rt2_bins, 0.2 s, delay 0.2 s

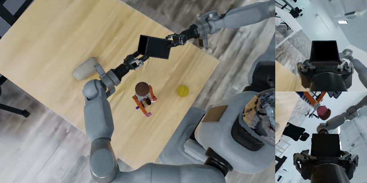R 427 -170 343, 46 87 15, -59 17 79, 101. L 464 -110 362, -27 -96 1, -59 17 79, 89. Camera 251 250 1356, 14 -18 -97, -82 -57 -1

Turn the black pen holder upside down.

0 130 131 129 128 128 128 0 128 128 128 128 128 128 137
